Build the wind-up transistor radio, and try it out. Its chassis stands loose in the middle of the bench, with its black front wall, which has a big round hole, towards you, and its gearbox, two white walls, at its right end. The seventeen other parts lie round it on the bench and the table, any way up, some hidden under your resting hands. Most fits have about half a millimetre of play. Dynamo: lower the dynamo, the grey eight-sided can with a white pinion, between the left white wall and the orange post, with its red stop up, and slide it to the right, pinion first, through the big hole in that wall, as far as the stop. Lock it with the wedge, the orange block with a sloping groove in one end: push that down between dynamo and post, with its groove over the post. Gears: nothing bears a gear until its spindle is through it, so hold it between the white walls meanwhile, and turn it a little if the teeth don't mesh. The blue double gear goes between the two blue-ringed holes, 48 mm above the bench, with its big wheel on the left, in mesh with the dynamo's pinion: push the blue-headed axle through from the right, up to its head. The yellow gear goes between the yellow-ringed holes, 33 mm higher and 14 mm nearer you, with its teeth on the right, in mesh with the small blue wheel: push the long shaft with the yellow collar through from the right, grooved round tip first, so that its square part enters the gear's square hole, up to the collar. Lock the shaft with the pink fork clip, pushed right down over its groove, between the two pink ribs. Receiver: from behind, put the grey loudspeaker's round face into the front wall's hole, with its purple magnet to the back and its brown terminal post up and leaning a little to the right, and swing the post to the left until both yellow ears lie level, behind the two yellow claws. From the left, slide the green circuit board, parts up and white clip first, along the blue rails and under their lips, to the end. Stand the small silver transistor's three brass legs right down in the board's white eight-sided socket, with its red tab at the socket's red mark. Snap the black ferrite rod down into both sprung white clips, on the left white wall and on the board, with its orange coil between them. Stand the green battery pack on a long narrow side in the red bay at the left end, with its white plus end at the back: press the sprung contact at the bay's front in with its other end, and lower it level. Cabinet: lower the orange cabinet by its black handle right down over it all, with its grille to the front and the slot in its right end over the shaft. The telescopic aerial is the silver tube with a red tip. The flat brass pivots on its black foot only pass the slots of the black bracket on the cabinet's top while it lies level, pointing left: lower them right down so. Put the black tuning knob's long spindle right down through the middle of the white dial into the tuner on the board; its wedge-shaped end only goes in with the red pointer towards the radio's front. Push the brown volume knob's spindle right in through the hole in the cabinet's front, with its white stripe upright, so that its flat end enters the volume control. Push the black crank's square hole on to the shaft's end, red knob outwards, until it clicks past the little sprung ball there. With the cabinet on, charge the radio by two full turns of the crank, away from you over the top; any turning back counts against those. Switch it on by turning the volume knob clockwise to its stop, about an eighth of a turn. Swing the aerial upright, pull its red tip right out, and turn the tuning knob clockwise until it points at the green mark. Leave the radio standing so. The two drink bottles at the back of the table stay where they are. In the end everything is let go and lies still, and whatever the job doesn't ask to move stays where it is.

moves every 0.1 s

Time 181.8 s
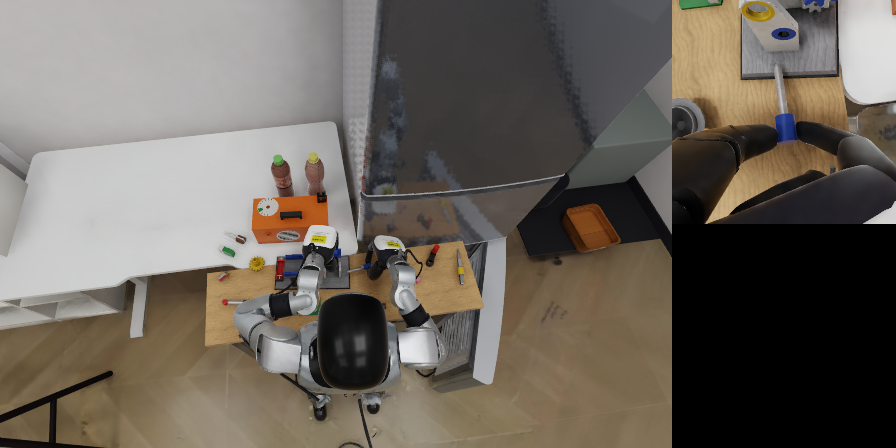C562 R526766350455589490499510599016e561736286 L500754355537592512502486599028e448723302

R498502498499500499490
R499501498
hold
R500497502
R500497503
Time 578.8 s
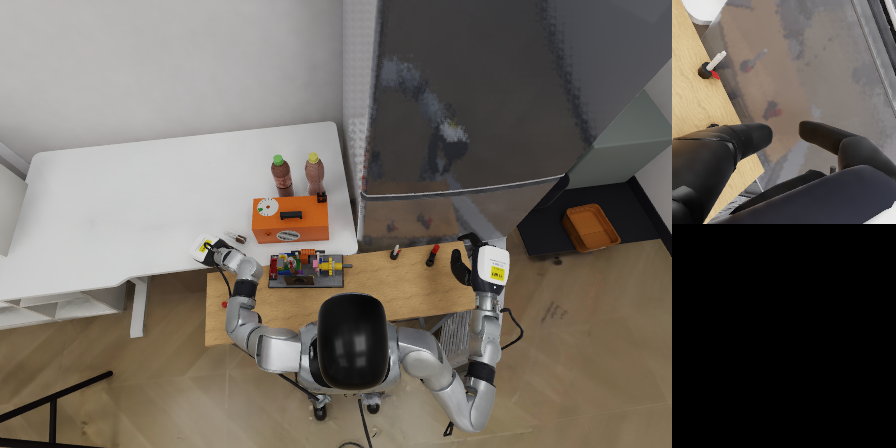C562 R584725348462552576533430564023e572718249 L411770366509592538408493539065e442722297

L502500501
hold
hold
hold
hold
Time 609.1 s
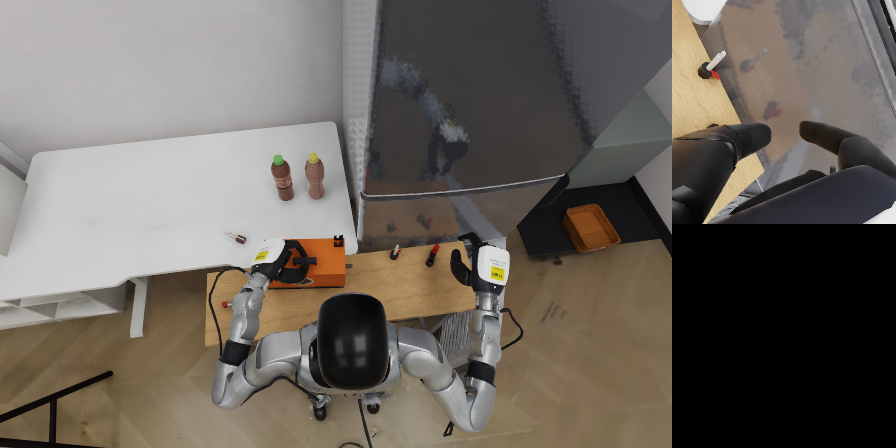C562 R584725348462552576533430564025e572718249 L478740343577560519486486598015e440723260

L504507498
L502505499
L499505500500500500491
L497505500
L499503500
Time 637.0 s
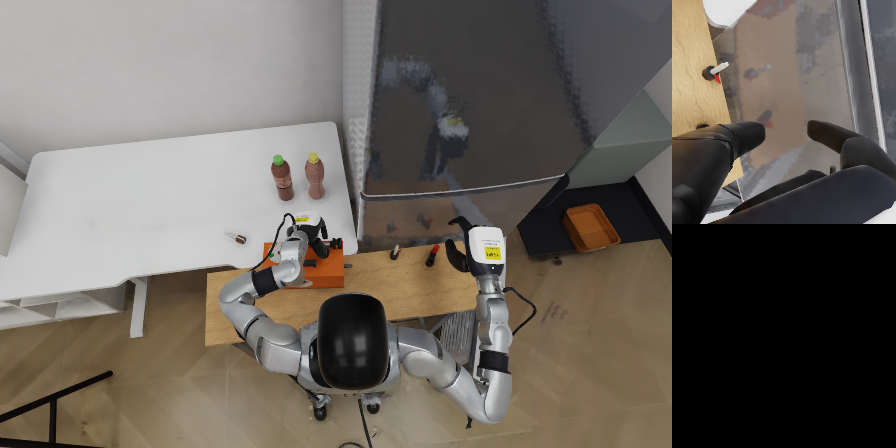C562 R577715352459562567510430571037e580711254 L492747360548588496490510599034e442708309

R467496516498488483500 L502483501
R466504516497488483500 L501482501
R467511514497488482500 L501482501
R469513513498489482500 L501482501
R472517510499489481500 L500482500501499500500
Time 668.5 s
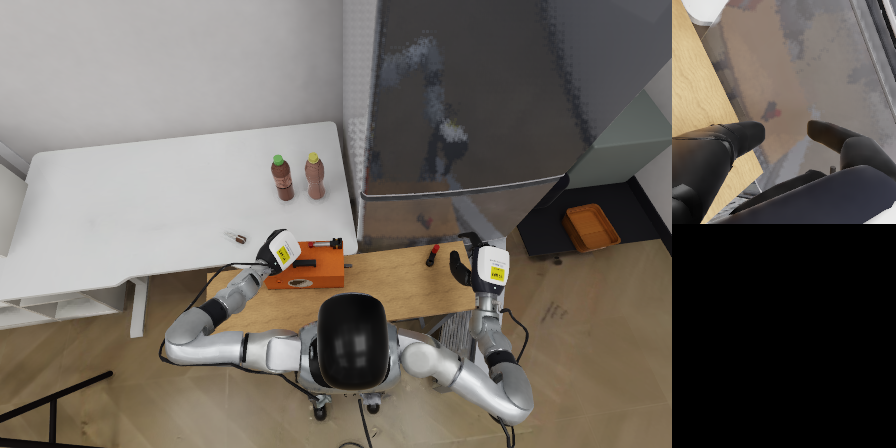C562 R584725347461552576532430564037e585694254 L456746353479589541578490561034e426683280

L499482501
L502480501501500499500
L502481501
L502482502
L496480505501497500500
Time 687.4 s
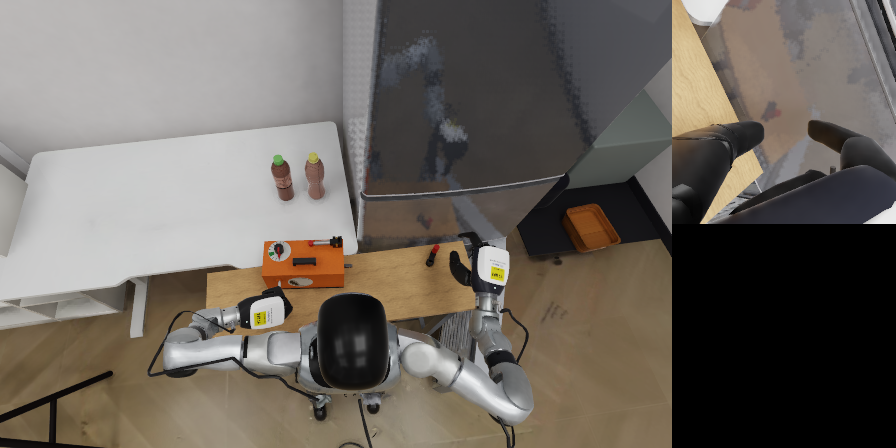C562 R584725347461552576532430564038e585694254 L456758320517584552598485491023e426684275

L499501505
L499500506
L499500507
L500500500
L500500500
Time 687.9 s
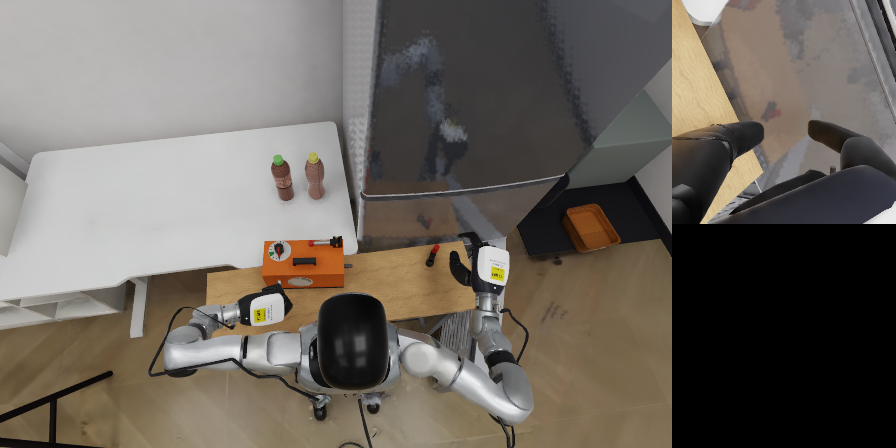C562 R584725347461552576532430564038e585694254 L456758322517584551598485491023e426685276

hold
hold
hold
L500500499499500504490
L500500499499500508490
L501501498499501506490
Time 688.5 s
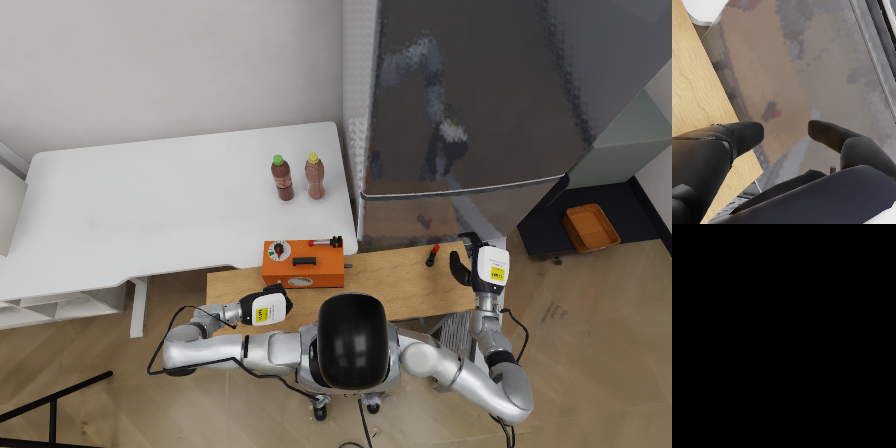C562 R584725347461552576532430564038e585694254 L456758322513585551599490491023e426683276

L502501499499501503490
L501502499499501497490
L500502500500501493490
L499501500500501489490
L498501500499500488490
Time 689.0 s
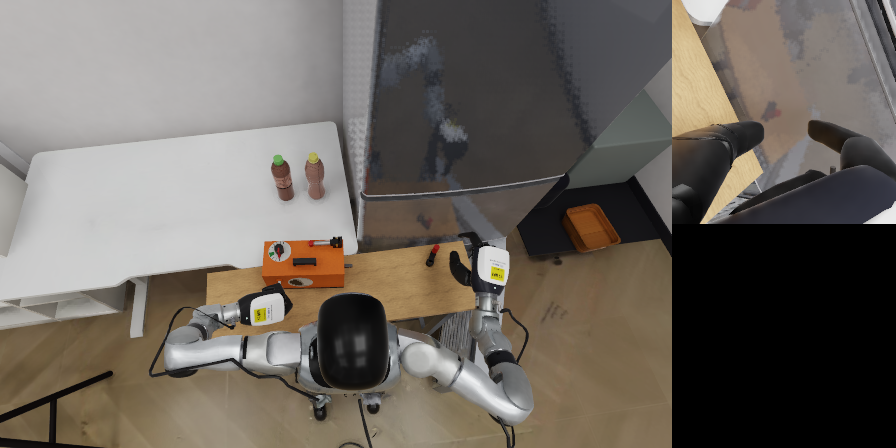C562 R584725347461552576532430564039e585694254 L456759323519584551598483491023e426686275

L498500500499500492490
L497499500499500496490
L498499499499500503490
L499498501500500508490
L501498501500500511490
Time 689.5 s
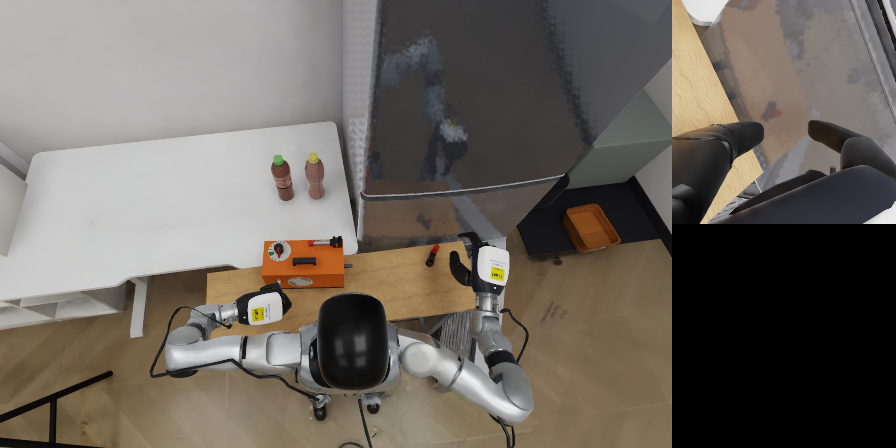C562 R584725347461552576532430564039e585694254 L455758323519584551598483491023e426686276

L502500500500500512490
L502501500500500507490
L502501499500500503490
L501502499500500497490
L500502500500501493490
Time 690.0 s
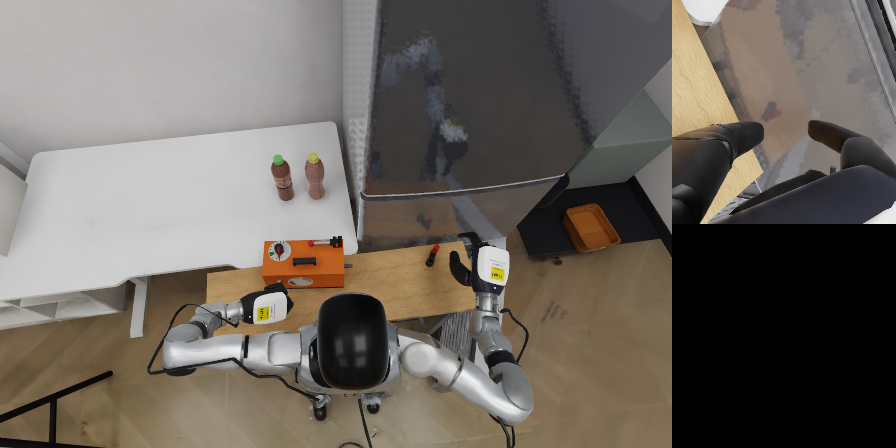C562 R584725347461552576532430564039e585694254 L456758323514585551599489491023e426683276

L499501500499501489490
L498501500499500488490
L498500499499500492490
L497500499499500497490
L498499499499500503490
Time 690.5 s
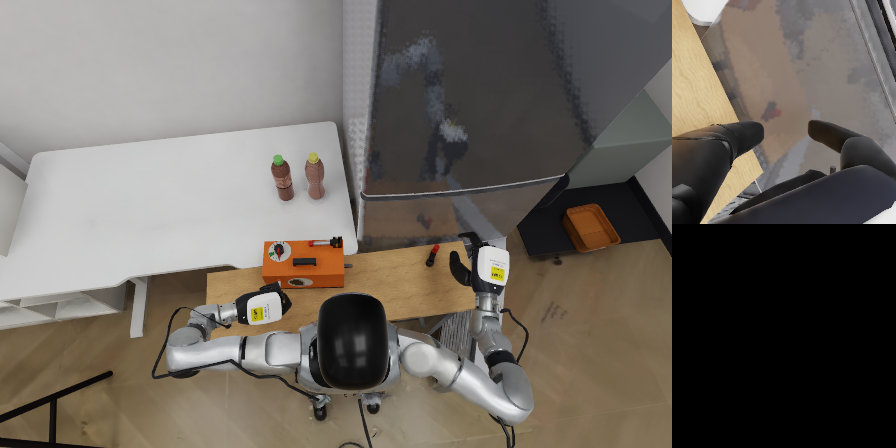C562 R584725347461552576532430564039e585694254 L456759323523583551597479490023e425689275

L499498500499500507490
L500499500499500507490
L501501499500500504490
L501502499
hold
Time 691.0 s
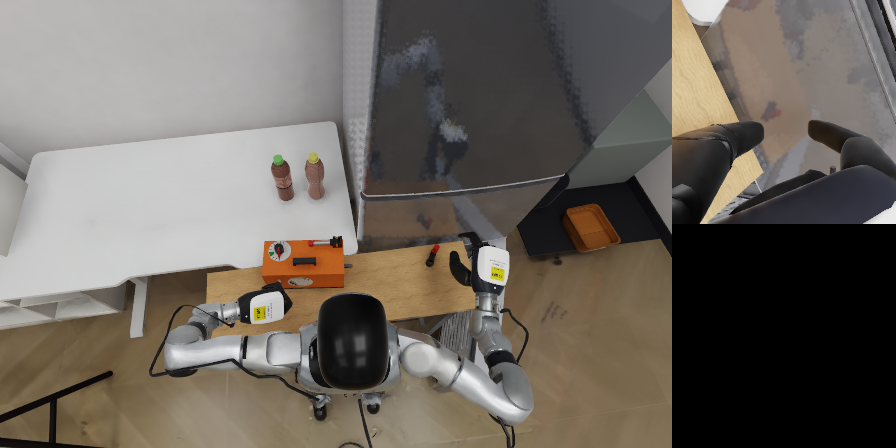C562 R584725347461552576532430564039e585694254 L456758324518584551598485491023e426686276

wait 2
L500501498
hold
L500500502
L499500505
L499500506
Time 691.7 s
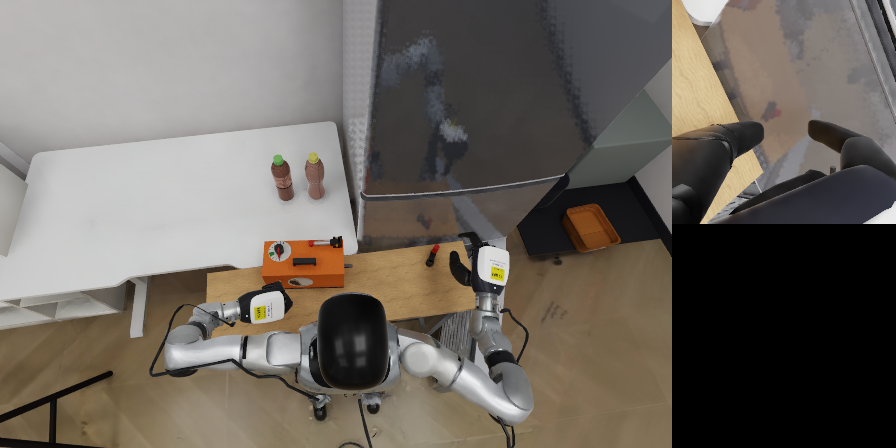C562 R584725347461552576532430564039e585694254 L456759324518584551598485491023e426686276

L499499507
L499498509
L499499508
L499499507
L499500507
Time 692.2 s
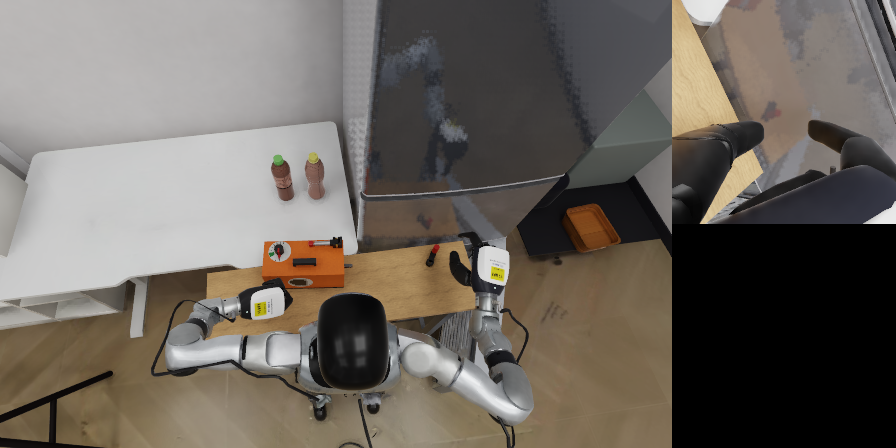C562 R584725347461552576532430564039e585694254 L456759326518584551598485491023e426687276

L499499505
L499499504
L499499502
L499499502
L499499502
L499499502
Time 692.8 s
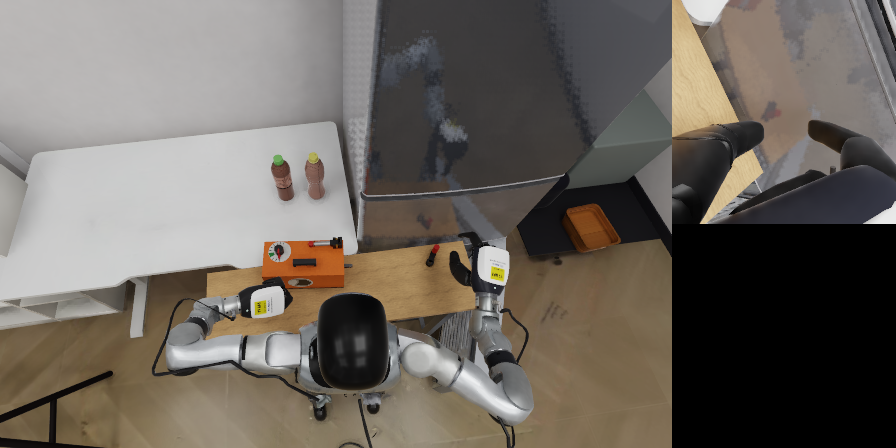C562 R584725347461552576532430564039e585694254 L456759327518584551598485491023e425688276

L499499502
hold
hold
hold
L500499504
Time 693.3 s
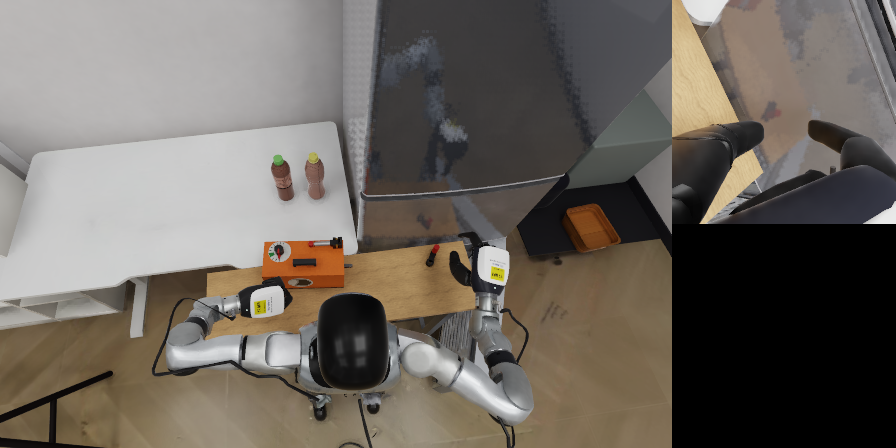C562 R584725347461552576532430564039e585694254 L455759327518585550598485491023e425688277

L500498507
L500498508
L500498510
L500498511
L500498509
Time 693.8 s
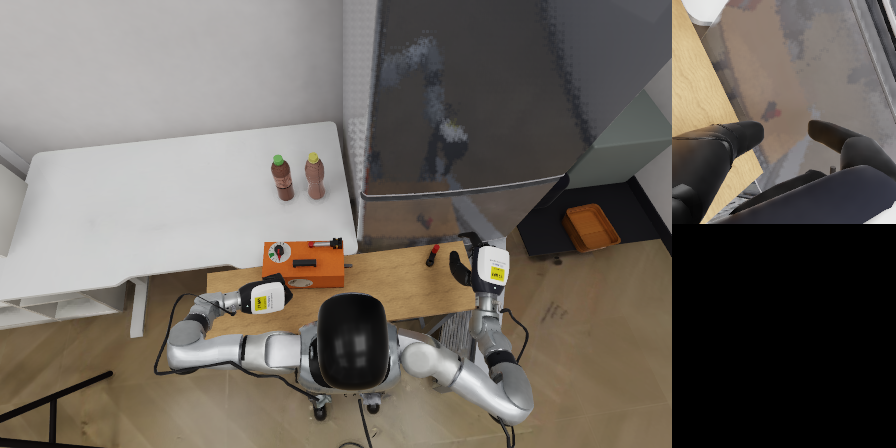C562 R584725347461552576532430564039e585694254 L455759330518585550598485491023e425689277

L500498505
L500498503
L500498503
L500498503
L500498503
L500498503
L500498503
L500498502
L500498502
L500499502
L500499502
L500499502
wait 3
R501496500499500499539 L500499501500499500526
R501492500498500498539 L500500500500499500526
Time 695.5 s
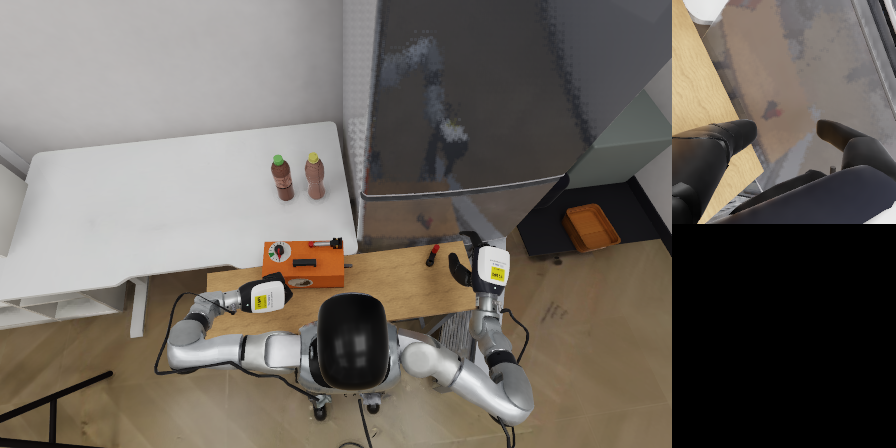C562 R584725347462553576532430564062e585693254 L455758331518584551598485491028e425689277

R502489501495500496522 L501500500500499500520
R503488503494499494506 L500504494497500500506
R505505503490498490500 L499499493497500500505
R507522503487498488500 L498493491497500501500
R506525502489498489500 L499492492
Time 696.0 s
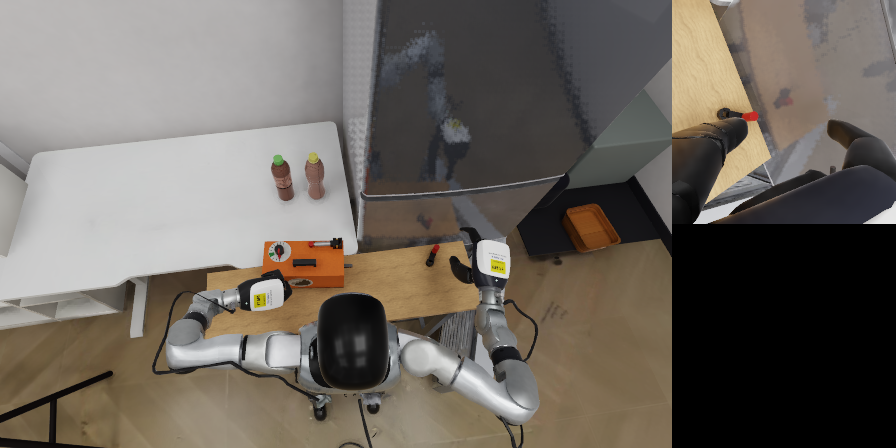C562 R585726348466566567522436574072e585688255 L455756332516584552599486491034e426687277

R510530500489500490500 L501493492
R512537498488500490500 L501493493
R512540498487500490500 L499493493
R515541497486501489500 L500492493
R517541497486502488500 L500492493
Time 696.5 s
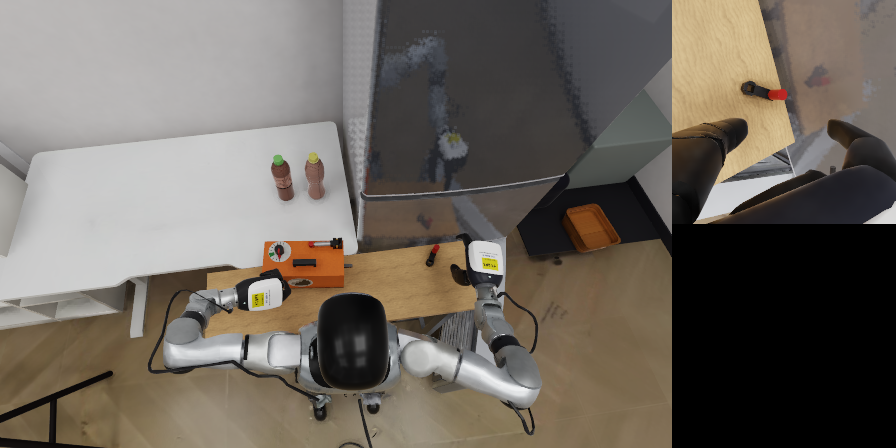C562 R588741348476581553512448584072e588687263 L454751331516584552599486491034e426682277

R516536497487502489500 L499493492
R519537496486503488500e504501520 L502493494497499498500
R523538496485505487500e504501524 L504491495497499496500
R521533494486505489500 L503494495497499496500
R523533491484506488500 L503493495498499496500
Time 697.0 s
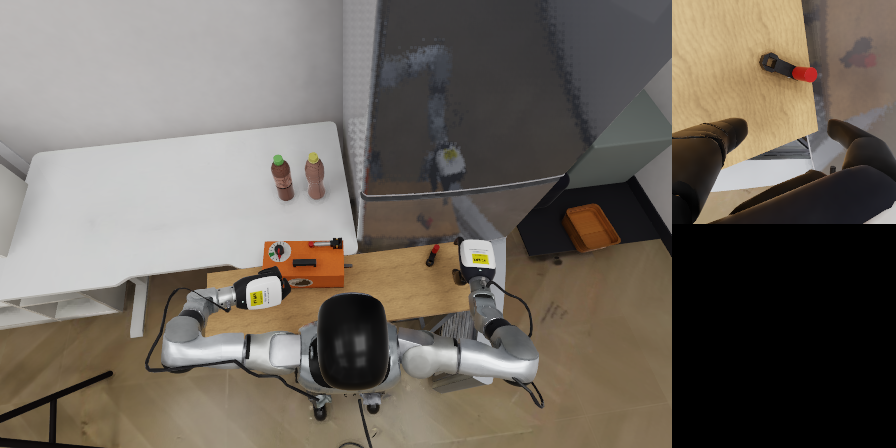C562 R592753350490591539506461592072e590687273 L455747331518583553598483492035e427678277

R525531493483508487500 L504491495498499496500
R525526497483508486500 L511482500498497491500
R522525492483508487500 L519476505498495485500
R517518492487506490500 L518480505498495486500
R514508498489507490500 L519481509499495484500
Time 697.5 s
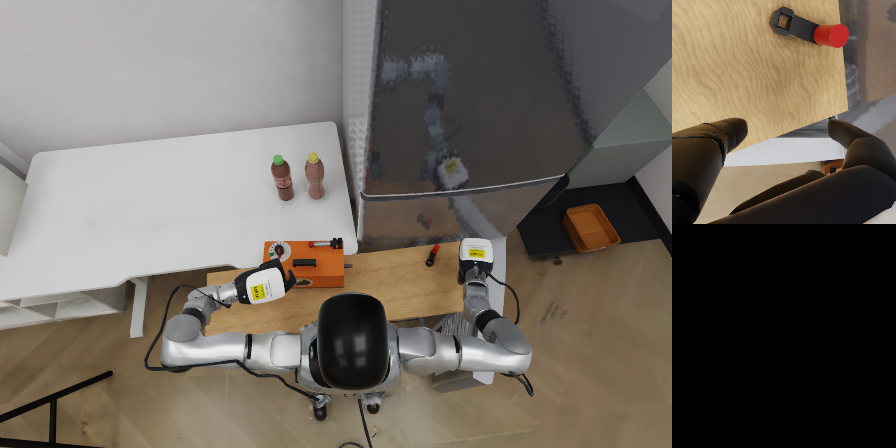C562 R598761350506598521512478597072e590694277 L461738333528579555595469497035e428677277

R511501504491508491500 L521482513500495481500
R507493509492510491500 L522480517501494477500
R504488509493511492500 L520480516500493476500
R496480511495512495500 L514479516500493477500
R491474512497512497500 L510478517501492478500
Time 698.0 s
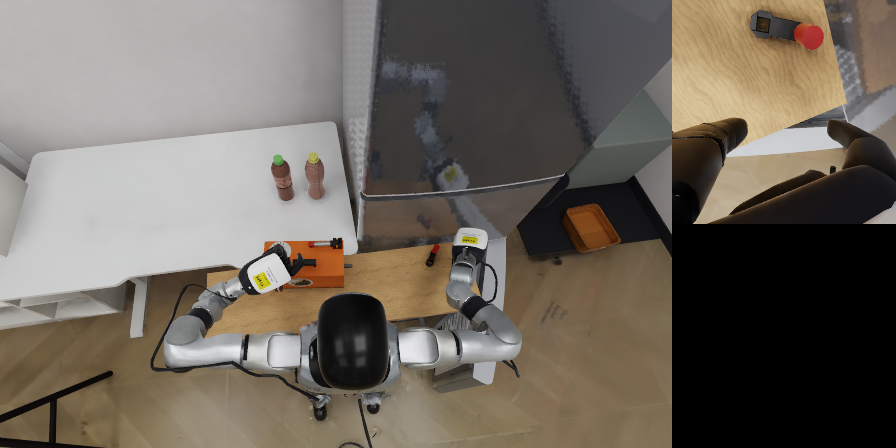C562 R596759355513599510524487596072e589699284 L468731341543566561582443504035e426683277

R485471512499511499500 L507477516502492478500
R483470511500509500500 L502477516502492478500
R481474510501507502500 L498475515502492478500
R480477510502506503500 L494474514502492478500
R481487510502505503500 L489474512503491478500
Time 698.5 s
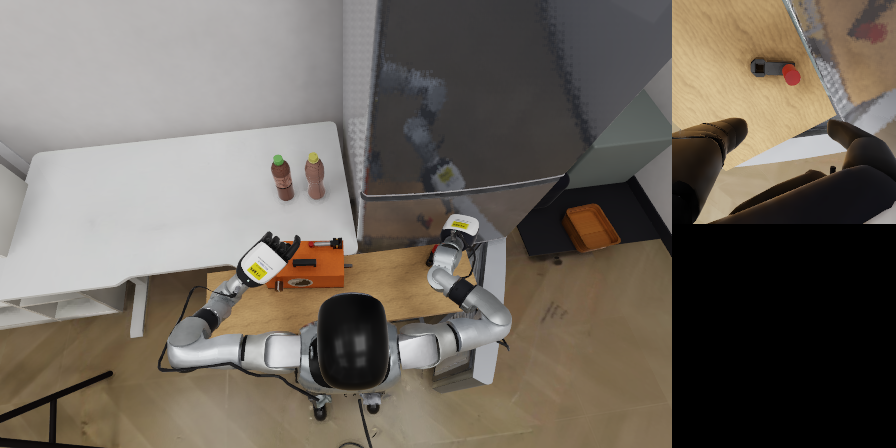C562 R585748360508600506537492593072e586701295 L469720349554546571556418510035e425690278

R482495510503503502500 L486475510503491478500
R489504508503502500500 L481476508503491479500
R496506508503502499500 L479475508503491479500e500513491
R500506508503501498500 L475476505503490479500e500513489
R501505509504501498500 L473473504505490479500
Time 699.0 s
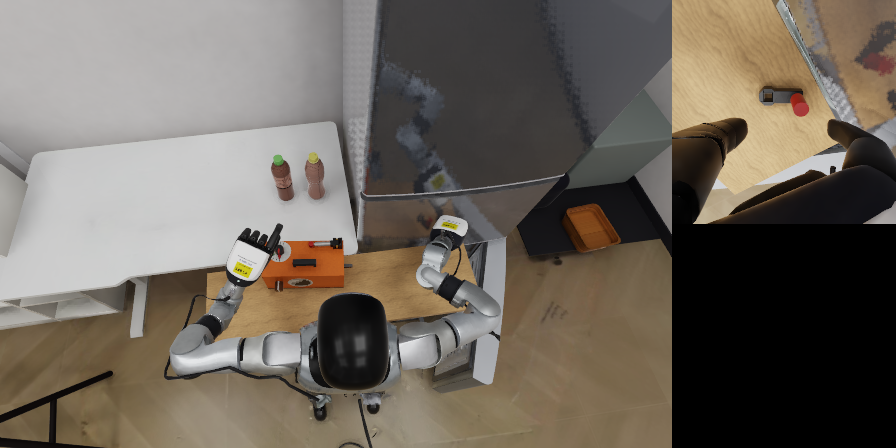C562 R578754361503600505539495592072e583705300 L460712352552526581525404514035e425695275

R500507503501500498500 L470471503506490480500
R499509497498500500500 L468475499505491479500
R502504498e499507497 L464481495503490479500
R502499501e499506497 L462483493503490480500e502510482
R503491508504499497500 L475485495504494487500
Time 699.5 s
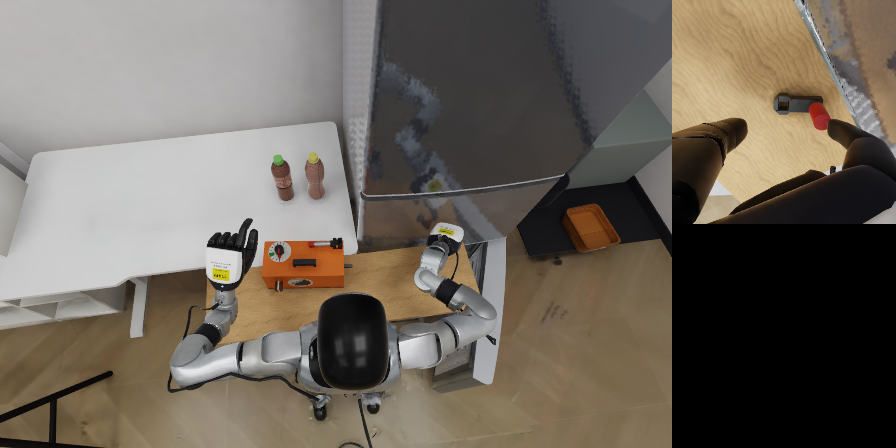C562 R577760358500600499540501592073e583709299 L447706351542510590496401513035e426697270

R505487510505500496500 L476485494504494488500
R504490508504500497500 L472489491502493487500
R504491507504500497500 L474493490501494488500
R503493505503499498500 L475491488502494488500
R502495504 L472494486502493488500e505508479
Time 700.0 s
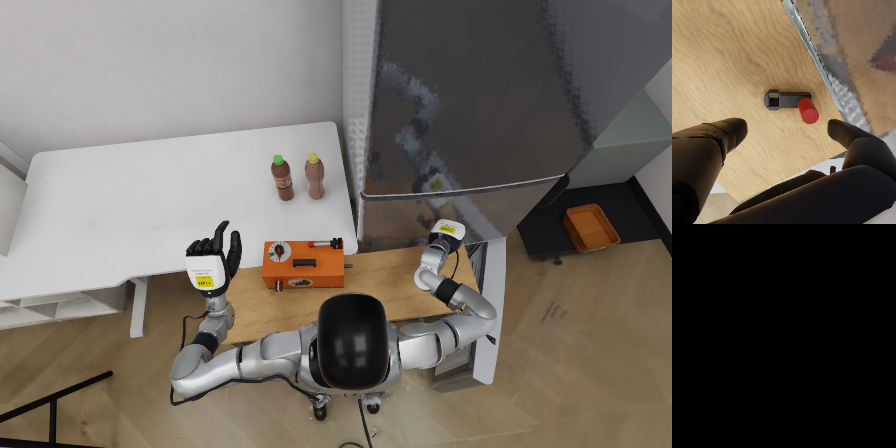C562 R578757360503600502540497592073e583709299 L433703348530501595476403509035e427698264

R500497503 L472497486501493488500e507510477
R500498502 L474498484499494489500
R500498501 L474503482496494490500
R500498501 L473505481496493489500e508500476
L478508479494495490500e511500473
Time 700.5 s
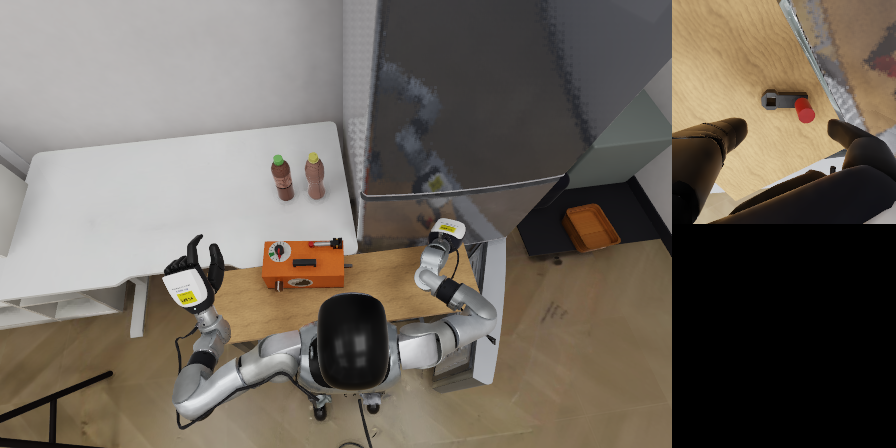C562 R578757360503600504539495592073e583708299 L419706339515502599457410509035e430699255

L481513476490496491500
L488513480489498494500
L495516481487499494500e512488477
Re498506499 L499522479483501495500e514486476
Re498506499 L503515485487502498500
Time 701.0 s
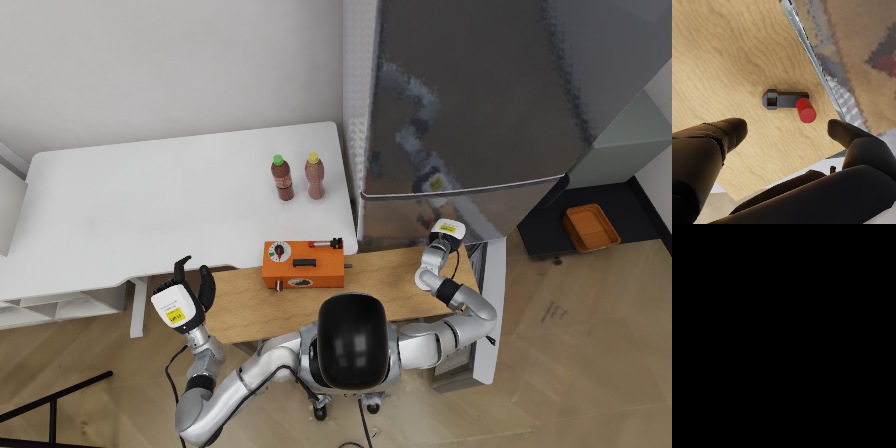C562 R578757360503600503539496592073e583709298 L413715329510522597446419524035e435695245

L509514488487504500500
L510516487486504501500
L509518486486504501500
L510514489488505501500
L511512491490505500500
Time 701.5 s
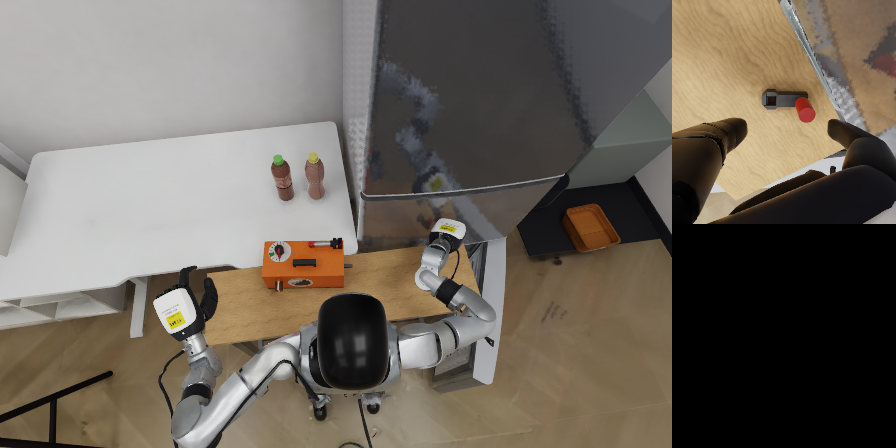C562 R578757360503600504539496592073e582710298 L415722324513540591446426541035e437688242

L510511491490504500500
L509509493492504500500
L508508493493503501500
L507506494495502501500
L507503498497503501500
